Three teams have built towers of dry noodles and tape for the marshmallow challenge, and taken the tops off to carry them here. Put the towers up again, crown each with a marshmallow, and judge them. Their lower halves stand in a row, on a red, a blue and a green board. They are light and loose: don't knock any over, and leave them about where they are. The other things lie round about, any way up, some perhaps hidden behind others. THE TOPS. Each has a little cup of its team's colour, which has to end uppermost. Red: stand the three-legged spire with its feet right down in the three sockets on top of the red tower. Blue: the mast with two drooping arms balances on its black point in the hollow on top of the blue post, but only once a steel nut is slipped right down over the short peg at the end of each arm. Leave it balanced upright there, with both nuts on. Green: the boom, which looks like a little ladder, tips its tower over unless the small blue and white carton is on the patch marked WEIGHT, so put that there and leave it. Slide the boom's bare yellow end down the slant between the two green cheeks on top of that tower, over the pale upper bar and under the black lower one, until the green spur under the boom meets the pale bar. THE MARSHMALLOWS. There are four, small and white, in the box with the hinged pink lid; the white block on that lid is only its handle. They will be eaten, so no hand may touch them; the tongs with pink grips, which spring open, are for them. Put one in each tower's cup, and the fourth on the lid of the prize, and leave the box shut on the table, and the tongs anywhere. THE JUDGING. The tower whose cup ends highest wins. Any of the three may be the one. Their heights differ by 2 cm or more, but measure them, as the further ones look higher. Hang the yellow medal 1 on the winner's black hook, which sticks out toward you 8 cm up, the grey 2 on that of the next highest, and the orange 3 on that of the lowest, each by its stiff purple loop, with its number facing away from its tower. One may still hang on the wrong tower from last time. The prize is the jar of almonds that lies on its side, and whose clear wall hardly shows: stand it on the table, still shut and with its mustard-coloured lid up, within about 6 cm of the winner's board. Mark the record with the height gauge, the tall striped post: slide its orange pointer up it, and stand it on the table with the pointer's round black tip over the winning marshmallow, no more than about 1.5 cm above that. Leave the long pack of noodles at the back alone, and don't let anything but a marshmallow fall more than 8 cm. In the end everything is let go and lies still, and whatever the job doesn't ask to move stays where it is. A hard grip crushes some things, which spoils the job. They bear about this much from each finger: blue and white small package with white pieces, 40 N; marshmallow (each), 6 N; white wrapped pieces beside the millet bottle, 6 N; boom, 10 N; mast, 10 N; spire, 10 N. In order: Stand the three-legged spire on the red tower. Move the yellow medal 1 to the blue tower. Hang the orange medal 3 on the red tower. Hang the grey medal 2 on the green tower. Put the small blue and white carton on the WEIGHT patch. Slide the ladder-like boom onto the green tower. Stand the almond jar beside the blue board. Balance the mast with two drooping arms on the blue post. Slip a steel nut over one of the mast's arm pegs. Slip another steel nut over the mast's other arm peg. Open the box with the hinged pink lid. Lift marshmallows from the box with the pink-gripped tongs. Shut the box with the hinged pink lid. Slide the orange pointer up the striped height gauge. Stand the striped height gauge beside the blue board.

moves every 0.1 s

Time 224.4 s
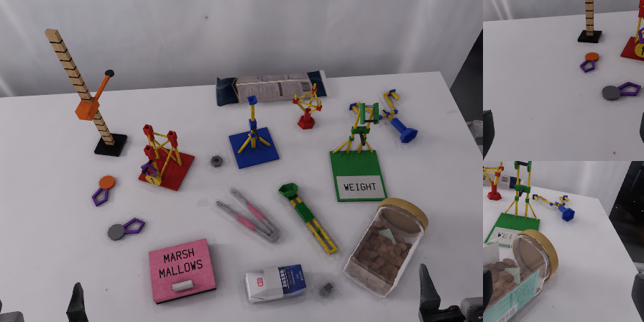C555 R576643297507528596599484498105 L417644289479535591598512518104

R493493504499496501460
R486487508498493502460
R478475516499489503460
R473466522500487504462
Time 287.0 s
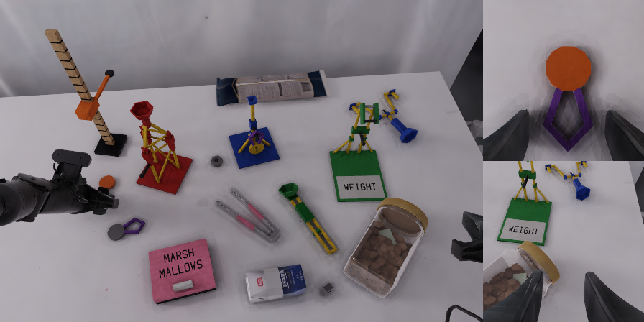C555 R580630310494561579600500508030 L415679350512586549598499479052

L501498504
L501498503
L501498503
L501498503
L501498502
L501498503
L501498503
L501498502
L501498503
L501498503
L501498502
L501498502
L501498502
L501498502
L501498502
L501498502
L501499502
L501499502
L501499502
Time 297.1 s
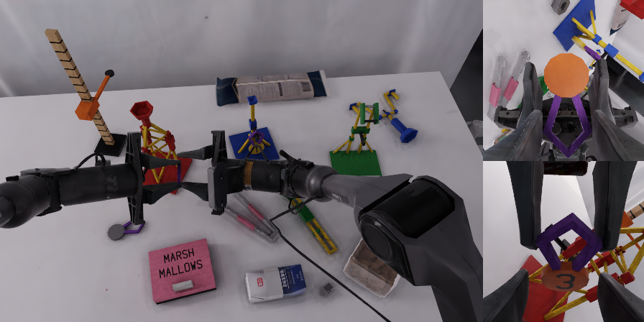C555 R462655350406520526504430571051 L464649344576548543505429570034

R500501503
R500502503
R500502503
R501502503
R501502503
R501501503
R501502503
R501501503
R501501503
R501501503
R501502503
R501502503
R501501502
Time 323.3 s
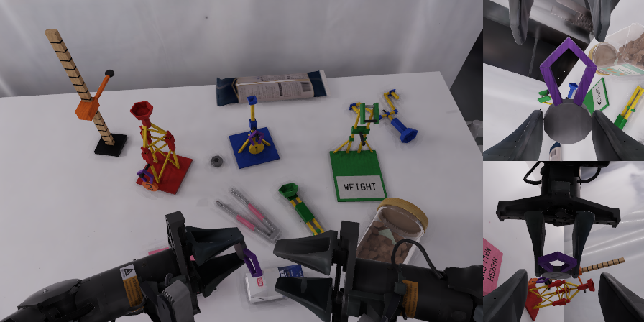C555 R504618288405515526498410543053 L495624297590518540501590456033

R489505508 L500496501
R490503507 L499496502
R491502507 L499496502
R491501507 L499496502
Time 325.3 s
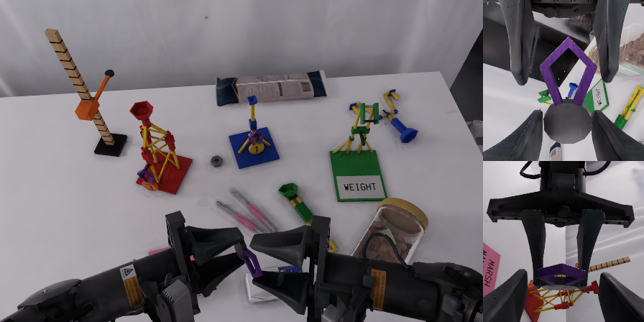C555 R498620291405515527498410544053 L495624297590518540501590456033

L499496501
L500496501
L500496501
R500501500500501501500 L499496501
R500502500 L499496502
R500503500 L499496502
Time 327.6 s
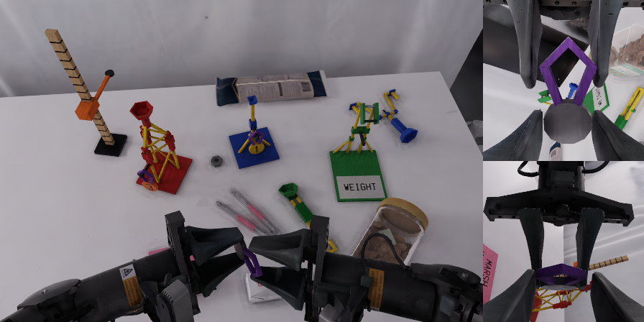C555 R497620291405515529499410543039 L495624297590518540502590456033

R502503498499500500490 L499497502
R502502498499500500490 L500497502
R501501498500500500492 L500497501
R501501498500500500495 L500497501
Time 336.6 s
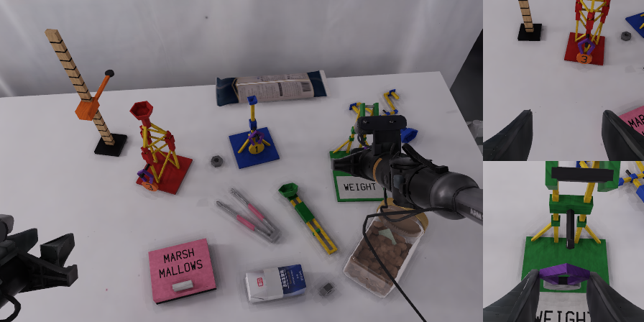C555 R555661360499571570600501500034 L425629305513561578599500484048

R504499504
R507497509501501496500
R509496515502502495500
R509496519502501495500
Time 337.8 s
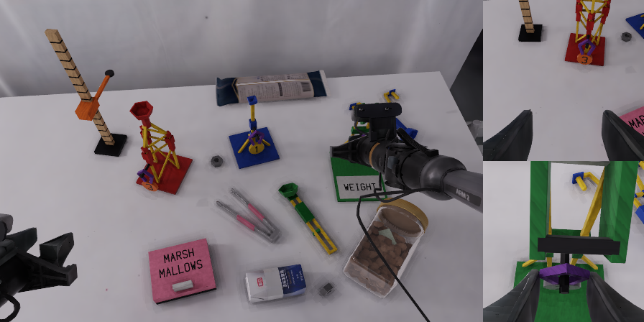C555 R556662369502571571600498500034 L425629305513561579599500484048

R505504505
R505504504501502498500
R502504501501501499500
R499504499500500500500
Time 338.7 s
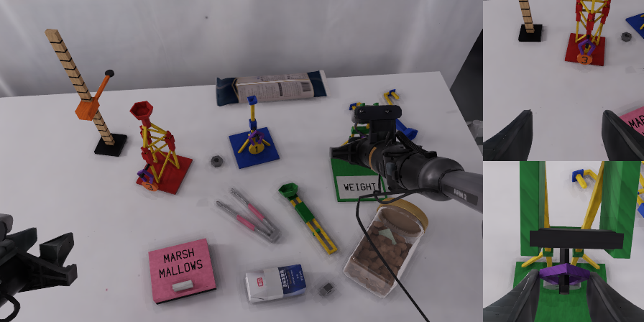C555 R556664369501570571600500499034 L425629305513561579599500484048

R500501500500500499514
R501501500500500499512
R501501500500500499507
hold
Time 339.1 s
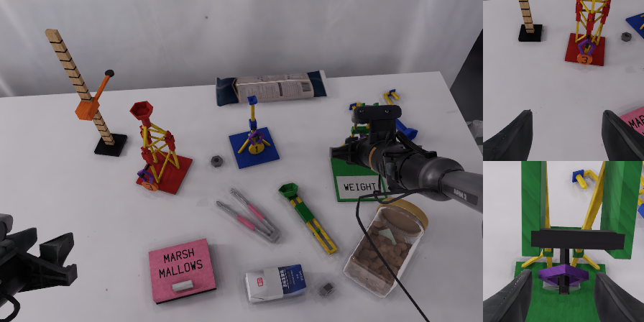C555 R556664369501570571600500499046 L425629305513561579599500484048

hold
hold
hold
hold
hold
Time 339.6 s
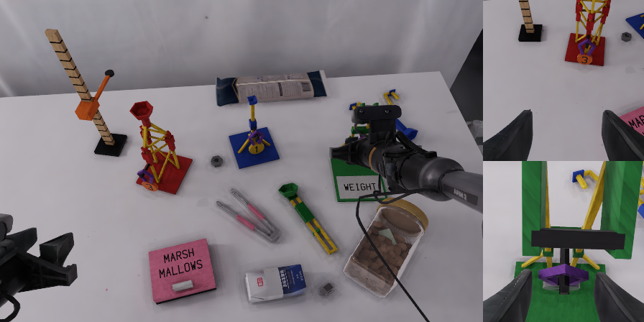C555 R556664369501570571600500499046 L425629305513560579599500484048

hold
hold
hold
hold
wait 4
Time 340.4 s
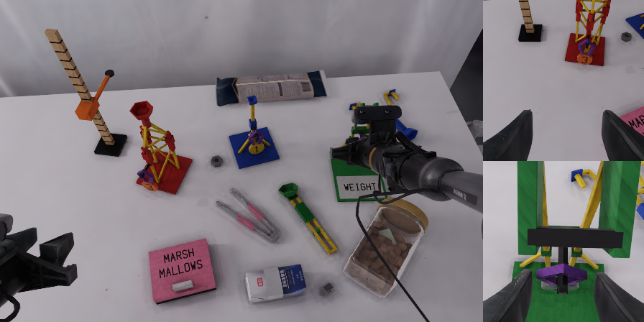C555 R557664369502570571600499499046 L425629305513560579599500484048

R499495495 L495510502496498503523
R496490489 L489519504492497506523
R496484483500499500500 L480527510491495513512
R495478481 L474532515491494519500
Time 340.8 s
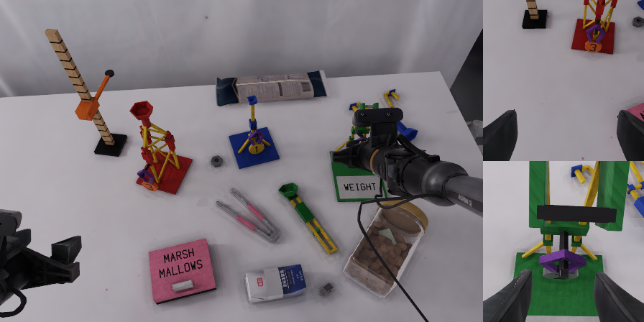C555 R556662365502571571600498499046 L422634307507567574599505486070

R504477475499500501500 L478528525498498525500
R513478471498501500500 L485523533504503528500
R524481465497503500500 L504516538511512526500
R533484462496504500500 L520511541515519523500
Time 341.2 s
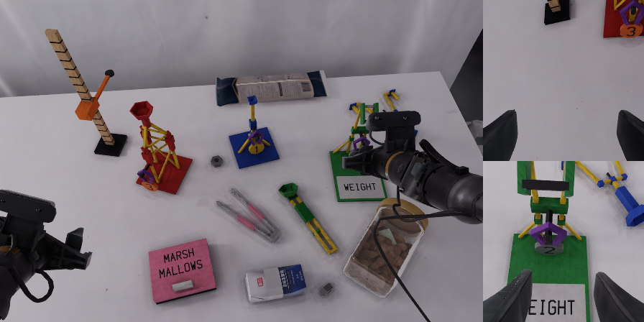C555 R561656355504573569600498497046 L419642317492566574593532481070

R538485460496505500500 L540509536516526516500
R537484458496505500500 L552509530515529511500
R533481456497503502500 L562512519512532505500
R529478454498502502500 L570513511509535500500
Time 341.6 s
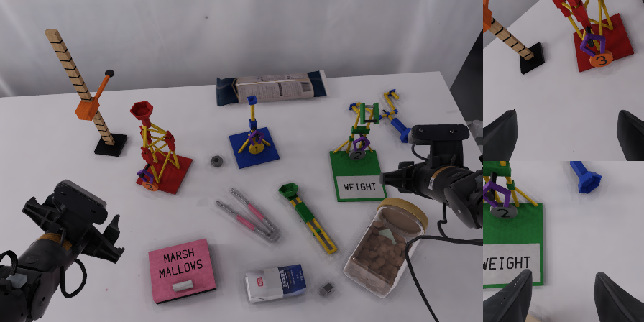C555 R575651341508577564600496491046 L433647327507557582579547460070

R522475452499500504500 L576516499505536495500
R516473451501499505500 L578518490501536491500
R508472452504496505500 L576520480497535489500
R502473453506493505500 L575521472494535488500
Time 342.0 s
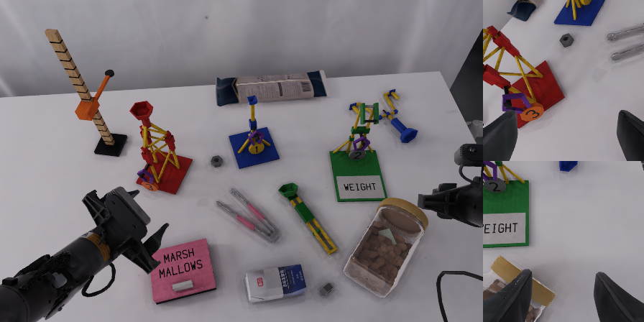C555 R582643324504578563600501492046 L456653327541555573562542434070

R498474459509491503500 L571521463491534487500
R495475465512490502500 L568520457488533486500
R493476476514490499500 L563518451485532485500
R492477483515491497500 L560517447483531485500
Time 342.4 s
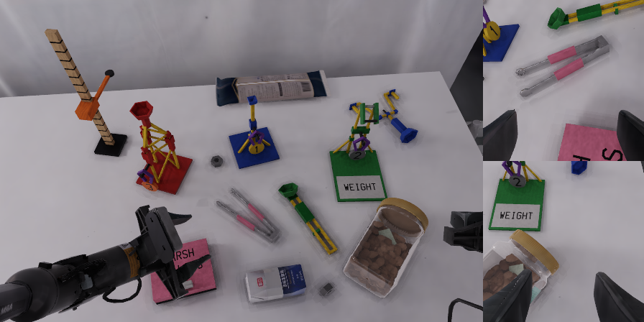C555 R581636312496571571600504502046 L476661316569555547541524412070

R494480490513493496500 L553515446482528486500
R496483494512494496500 L548514447482526488500
R497487498508497497500 L542513458486520490500
R498491501506498498500 L539512468489515492500
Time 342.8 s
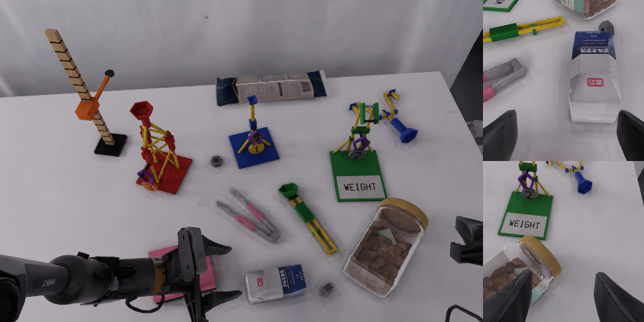C555 R580632310494564577600500508046 L490667304582552522522506403070

R500494502504500499500 L532509481494509495500
R500495502503500500500 L527507490497505496500
R501495502 L517502495499502497500
R501495502 L510499496500502497500
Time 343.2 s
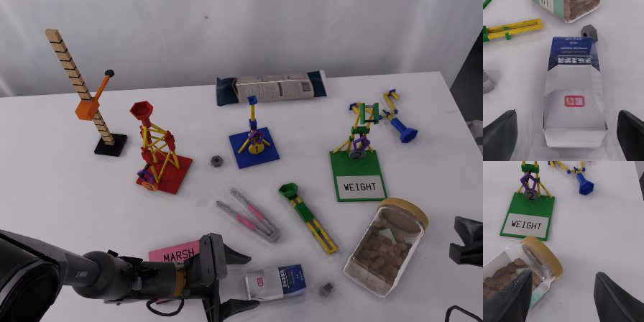C555 R580632309493563577600500509046 L498671301585551514516500401070

R501494502503501500500 L506496496500502497500
R501494503503501500500 L505496495500502497500
R501495503 L505496494500502497500
R501495502503501500500 L504496494500502498500
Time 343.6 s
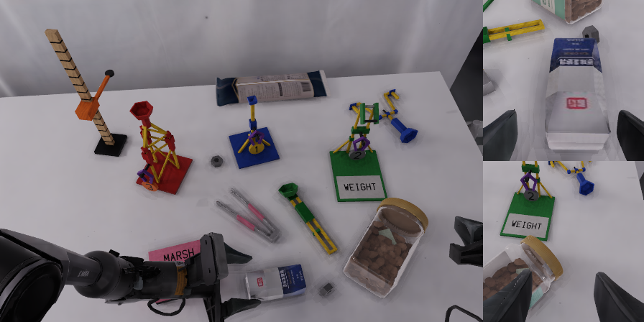C555 R579632309493563577600500509046 L498671301585551514516500401070

R501494502503501499500 L504496494499503498500
R502495502 L504496494499503498500
R502495503 L504496494500502498500
R502495503 L503497493499502498500
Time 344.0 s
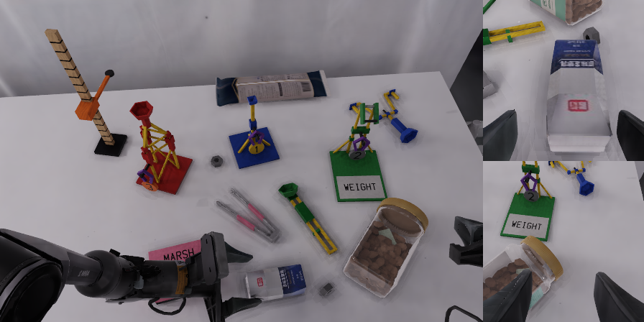C555 R579632309493563578600500509046 L499671301585551514516500401070

R502495503 L503497493499503498500
R502495502 L503497493499502498500
R502495502 L503497493499502498500
R502495503 L512500490499504497500
R502495503 L520502488499505496500
R502495503 L520501488499504496500
R503495503 L519501493500503496500
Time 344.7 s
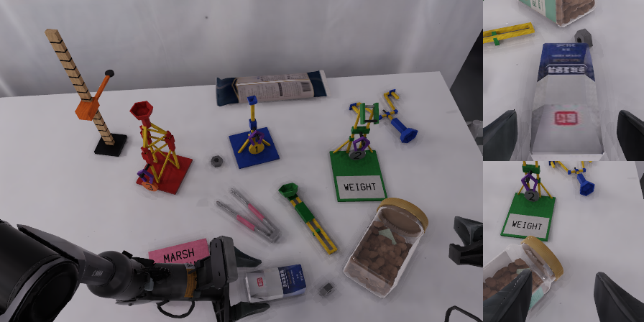C555 R579632309493563577600500509046 L503673300586550511514499401070

R503495502 L518501495500502497500
R503495502 L516501496500502497500
R502495503 L514501496500502497500
R502495503 L512501496500502497500
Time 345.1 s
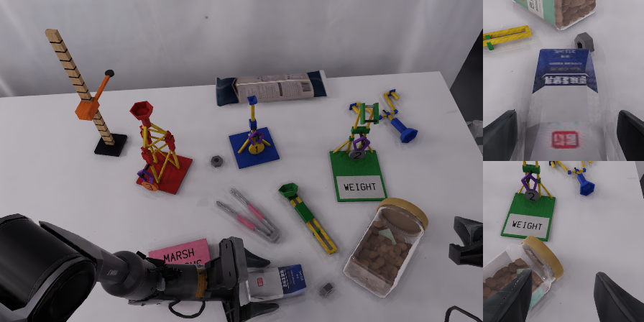C555 R579632309493563577600500509046 L507675300586550511514499401070

R503495503 L512500496500502497500
R503495502 L508499498500501498500
R503495502502502499500 L505499500500500499500
R502495503 L502499502
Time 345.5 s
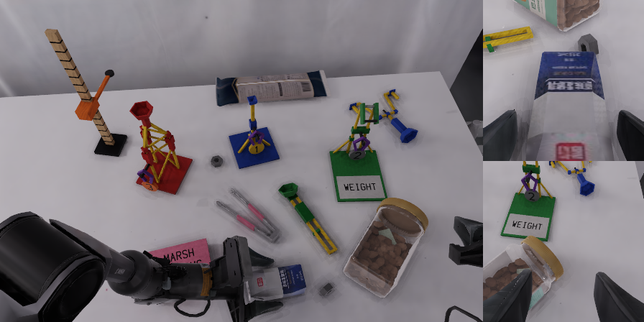C555 R579632309492563577600500509046 L508676301586549512514499401070

R503495503503501499500
R504494503503502499500 L501500498
R504494503503502499500 L501500496
R503494503503502499500 L501499496
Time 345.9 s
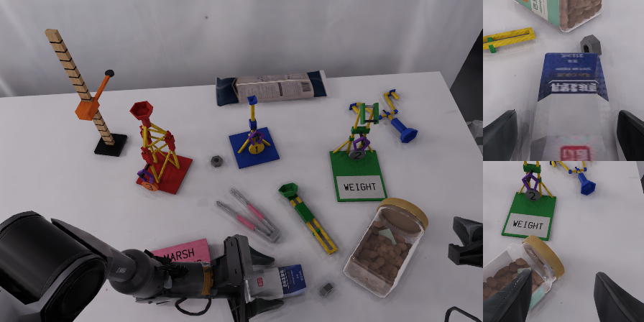C555 R579632309492563577600500509046 L509676302586549512514499401070

R503494503503501499500 L501499496
R504494503503502499500 L501499496
R504494503503502499500 L501499496
R503494503503502499500 L501499497
R503494503503501499500 L501499497
R503494503503501499500 L500499497
R504494503503501499500 L500499497
R503494503503502499500 L501499497
R503494503503501499500 L501499497
R502495503503501500500 L501499497
R503495503503501499500 L500499497
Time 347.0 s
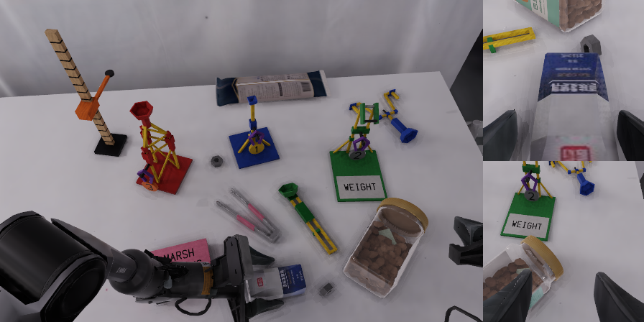C555 R579632309493563577600500509046 L509676302586549512514499401070

R502495503 L500499497
R502495502 L501499497
R502495502 L501499497
R502495502 L501499497
R502495503 L500499497
R502495503 L500499497
R502495502 L501499497
R502495502 L501499496
R502495503 L501499497
R501495503 L500499497
R501495503 L500499497
R502495502 L500499497
R502495502 L501499497
R502495503 L501499497
R501495503 L501499496
R501495503 L501499497500501500495
R502495502 L500499497500501500495
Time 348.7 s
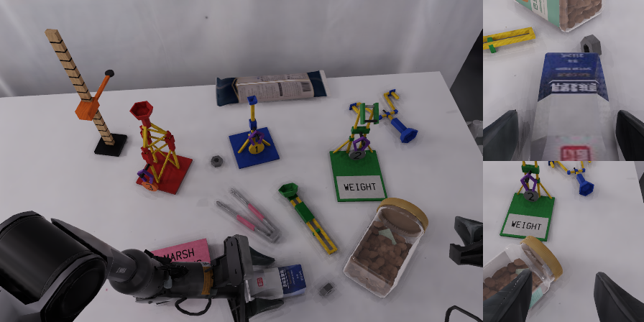C555 R579632309493563578600500509046 L508676302586549512514499401067

R502495502 L500499497500501500491
R502495503 L501499497500501500491
R501495503 L501499497500501500491
R501495503 L501499497500501500491
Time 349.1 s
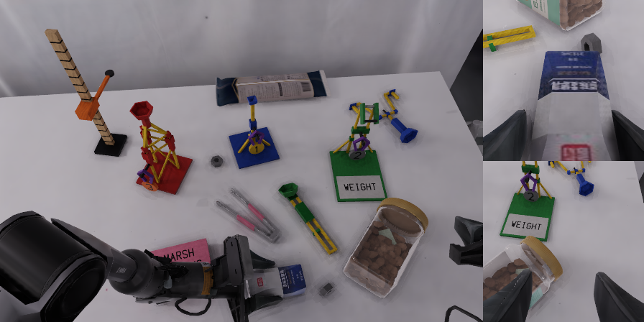C555 R579632309493563578600500509046 L508676302586550512515499401054

R502495502 L501498497500501499491
R502495502 L501498497500501499491
R502495503 L501498497500501499491
R501495503 L501498497500500499491
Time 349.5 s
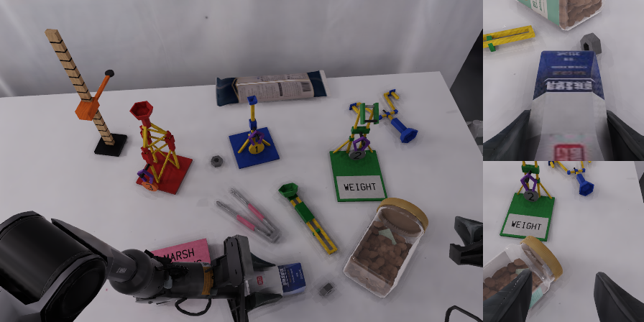C555 R579632309493563578600500509046 L508676302586550512514499401046

R501495503 L501498497500500499491
R502495502 L501498497500501499492
R502495502 L500498497500501499495
R502495503 L501498497500501499495
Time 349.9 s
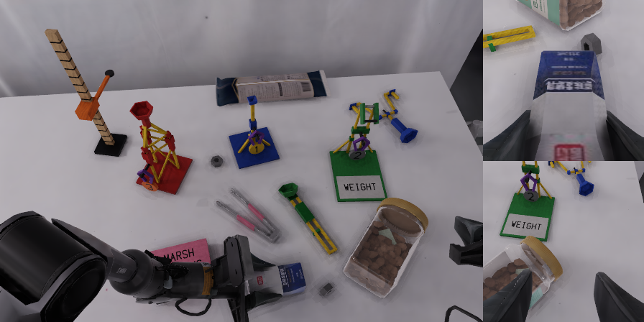C555 R579632309493563578600500509046 L508676302586550512515499401044

R501495503 L501498497500501499506
R502495503 L500498497
R502495502 L500498497
R502495502 L501498498
R501495503 L501498497
R501495503 L501498497
R502495503 L500498497
R502495502 L500498497
R502495502 L501498497
R501495503 L501498497
R501495503 L501498497
R502495503 L501498497
R502495502 L501498497
R502495502 L502488498
R502495503 L503477498501501497500
R501495503 L503466498501501496500
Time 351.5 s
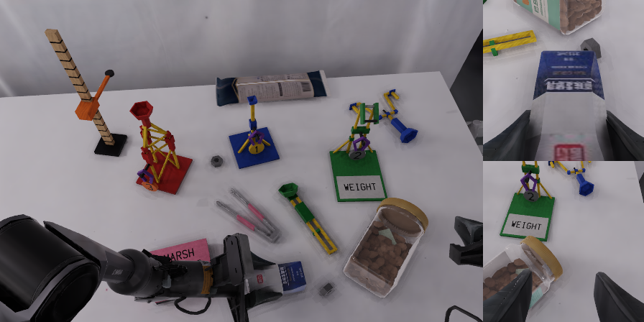C555 R579632309493563578600500509046 L509673302586549513514500401045

R501495503 L504460498500501495500
R502495503 L505463504502499498500
R502495502 L505467512504497500500
R502495502 L508471529509491503500
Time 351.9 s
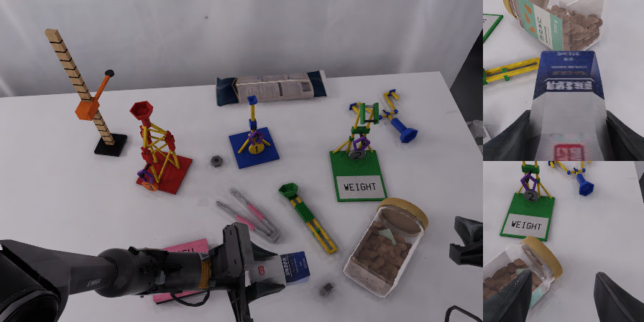C555 R579632309493563578600500509046 L509663303586549515516503401045

R502495503 L511472543513487504500
R501495503 L511472552515483505500
R501495503 L511471558515480505500
R502495503 L509469557513479506500
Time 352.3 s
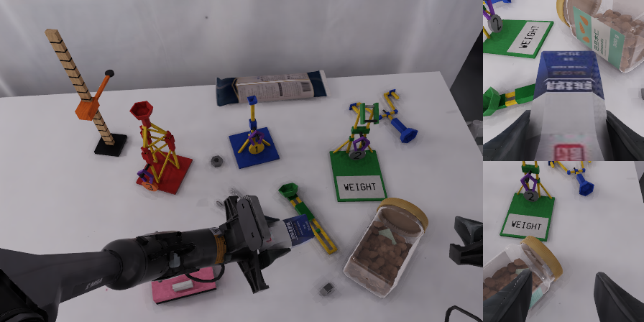C555 R579632309493563578600500509046 L511658319577553536531519407045

R502495502 L509467555511479507500
R502495502 L509467547506479508500
R502495503 L510468540502480508500
R501495503 L515472530496484507500
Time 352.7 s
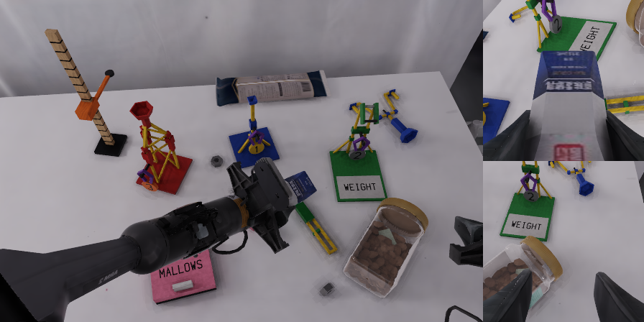C555 R579632309493563578600500509046 L513650334560558555548529417045

R501495503 L520477522491488507500
R502495502 L529483514487495504500
R502495502 L536487508485501502500
R502495503 L544491506485507497500
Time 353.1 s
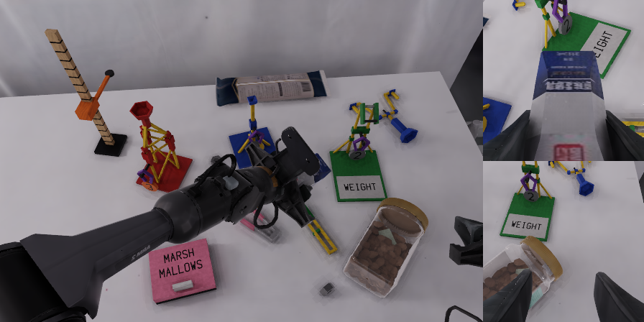C555 R579632309493563578600500509046 L522647339553569550552520417044

R501495503 L547494507487510495500
R501495503 L548497510490513492500
R502495502 L549498513492514490500
R502495502 L547499517495514487500
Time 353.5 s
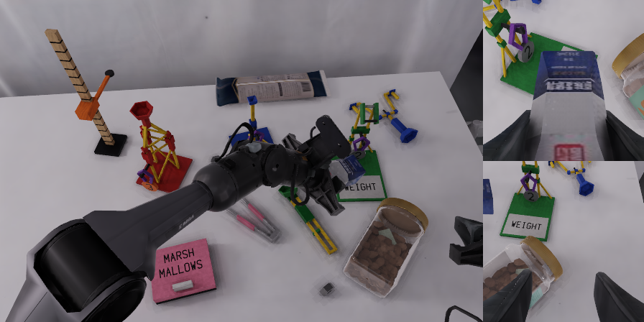C555 R579632309493563578600500509046 L538651342563570532540506409044

R502495503 L546500519498515485500
R501495503 L543501521500515483500
R502495503 L541502521502515481500
R502495502 L534504520504512482500
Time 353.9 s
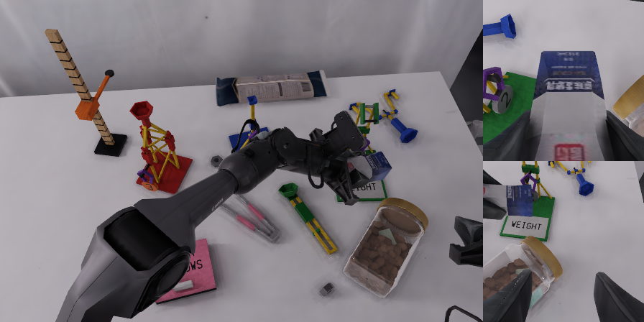C555 R579632309493563578600500509046 L552658349578560520525500403044

R502495502 L528506518505510482500
R501495503 L517508513504506487500
R501495503 L509509508502504491500
R502495503 L505510505501502494500
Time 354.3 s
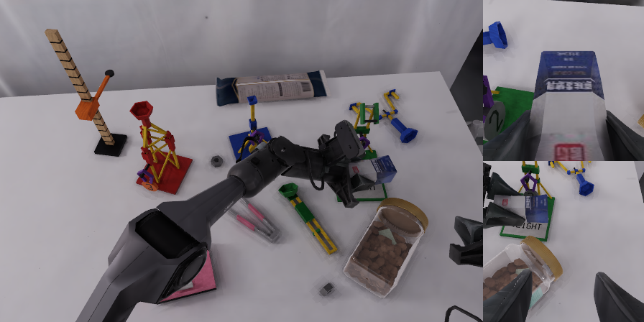C555 R579632309493563578600500509046 L557667352584551516519500402044

R502495502 L504509504501501495500
R502495502 L503507504502501496500
R501495503 L502505504501500497500
R501495503 L501500504
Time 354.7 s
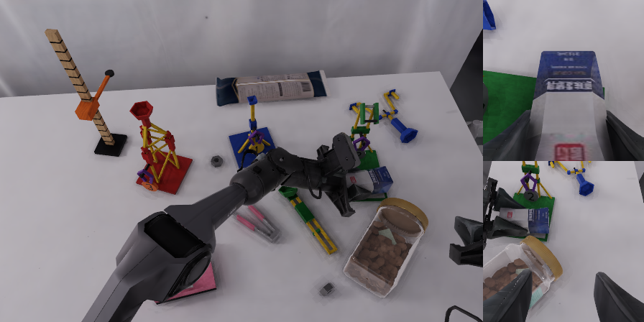C555 R579632309493563578600500509046 L557675351585550514517500401044

R502495503 L501497504
R502495502 L500497504500500498500
R502495502 L499499503
R502495503 L499499502
